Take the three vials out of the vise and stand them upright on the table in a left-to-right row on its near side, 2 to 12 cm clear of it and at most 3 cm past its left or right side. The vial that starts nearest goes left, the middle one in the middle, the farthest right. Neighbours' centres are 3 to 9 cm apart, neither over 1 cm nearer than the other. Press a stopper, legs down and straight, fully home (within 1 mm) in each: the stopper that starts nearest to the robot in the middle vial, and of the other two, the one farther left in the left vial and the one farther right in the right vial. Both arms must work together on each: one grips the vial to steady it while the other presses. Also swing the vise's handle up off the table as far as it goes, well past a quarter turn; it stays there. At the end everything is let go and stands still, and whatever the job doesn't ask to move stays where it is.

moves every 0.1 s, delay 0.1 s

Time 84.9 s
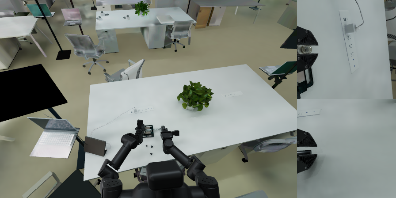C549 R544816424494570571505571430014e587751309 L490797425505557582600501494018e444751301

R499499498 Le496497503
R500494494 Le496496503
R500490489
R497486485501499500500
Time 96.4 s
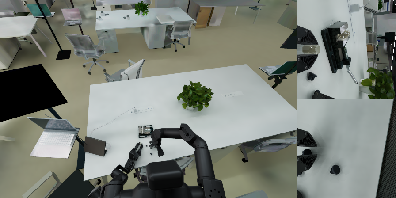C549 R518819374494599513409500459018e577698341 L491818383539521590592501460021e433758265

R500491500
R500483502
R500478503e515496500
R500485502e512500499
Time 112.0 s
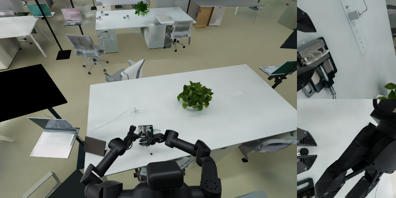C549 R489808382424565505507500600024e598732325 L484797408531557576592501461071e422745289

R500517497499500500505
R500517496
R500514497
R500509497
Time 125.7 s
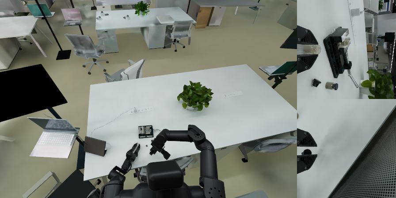C549 R514811360479597509435493425017e592702339 L485818382539521590592500460021e431757262

R482490514498508519490
R482492515497508519490
R482493514497507518490
R483494516497507518490
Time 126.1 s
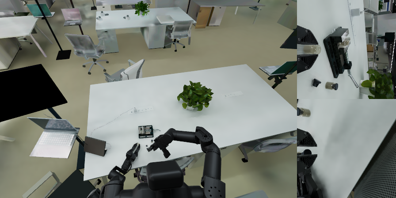C549 R507807365457590509432474432017e600705337 L485818382539521590592500460021e431757262

R483494516496507518490
R491498509485524513490
R498500503472540508490
R500502499467545506490
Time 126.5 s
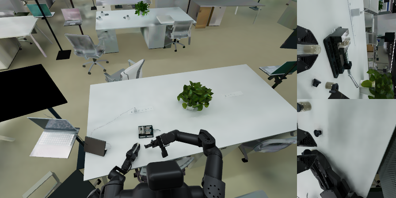C549 R502804370442581509424450458017e605712333 L485818382539521590592500460021e431757262

R500502500468545506490
R499502496468544506490
R499502495468544507490
R498500495468544507490e508530477
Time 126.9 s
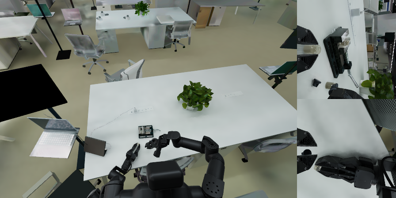C549 R502805371442581510431445547018e611723325 L485818382539521590592500460021e431757262

R499500494467544507490e502530479
R496499494467544507490
R496499496468544507490
R486493504480527513490
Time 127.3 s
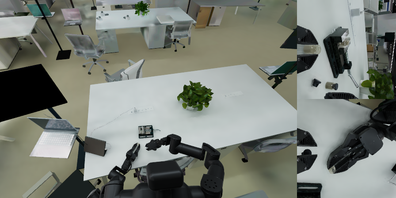C549 R504806370443582508476474593018e611732319 L485818382539521590592500460021e431757262

R480491511491511517490
R483495516494506518490
R482495516494506519490
R482497516493506519490
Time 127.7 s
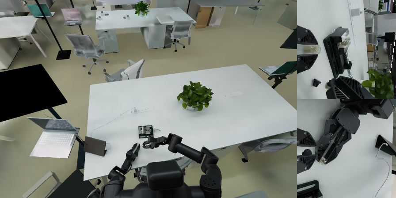C549 R495802375425565507499488599018e607739315 L485818382539521590592500460021e431757262

R481497515493505518490
R489500509495503510490
R489502506497502507490
R486501505497501507490
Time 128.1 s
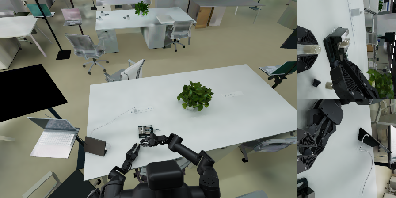C549 R489802379415552507505496600018e601744313 L485818382539521590592500460021e431757262

R486503503496501507490
R490502504498501505490
R493504502499501503490
R495505500
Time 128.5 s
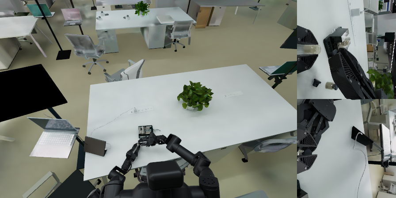C549 R485803380411546506506500600018e596746313 L485818382539521590592500460021e431757262

R496505500
R496505500
R496506499
R496506499
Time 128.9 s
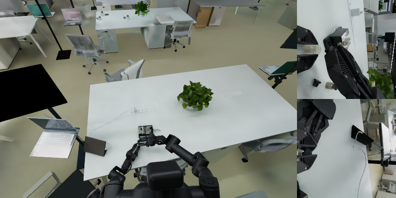C549 R484805381411545506507500600018e594747313 L485818382539521590592500460021e431757262

R497504498
R498502498
hold
R499501499
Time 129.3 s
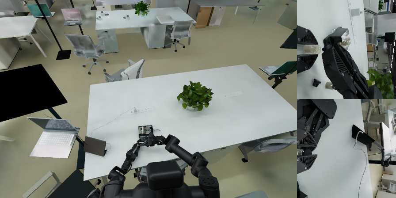C549 R483806381411546506507500600018e593747313 L485818382539521590592500460021e431757262

R499500498
R499500498
hold
hold
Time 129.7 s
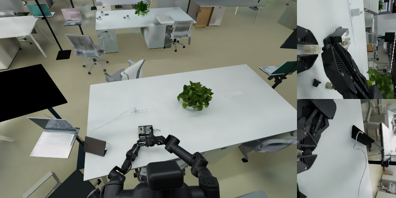C549 R483806380411545506507500600018e593747313 L485818382539521590592500460021e431757262

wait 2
R501502501
R502504502
R501504502
R500503501
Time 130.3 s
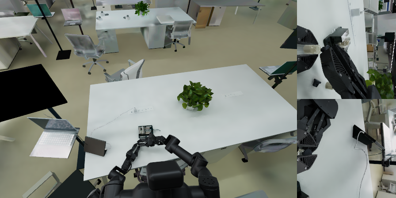C549 R484807381411546506507500600018e593747313 L485818382539521590592500460021e431757262

R499504500
R500504500
R499504499
R499503498
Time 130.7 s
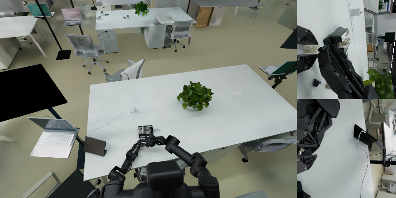C549 R484809381411546506507500600018e592747313 L485818382539521590592500460021e431757262

R499502497
R500502501
R501501504
R502501503
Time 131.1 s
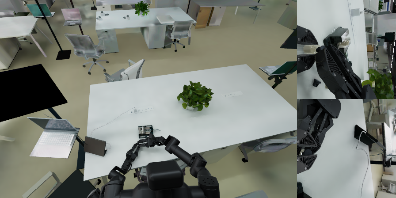C549 R484810381411545506507500600018e591747313 L485818382539521590592500460021e431757262

R501501502
Re501496504
R500502500e502496504
R500502498
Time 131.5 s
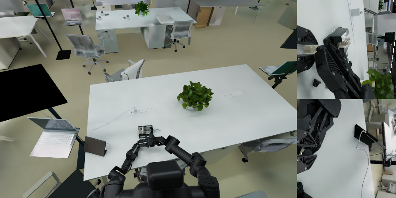C549 R483810381411545506507500600018e591747314 L485818382539521590592500460021e431757262

R500504499
R500505500
R500507500
R500504500
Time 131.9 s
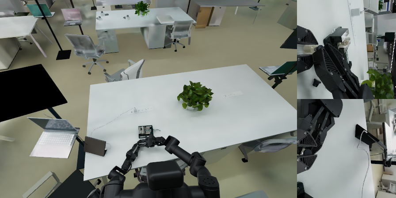C549 R483811381411545506507500600018e591747314 L485818382539521590592500460021e431757262

hold
hold
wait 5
R500500500500500499514
R500499500500500499509
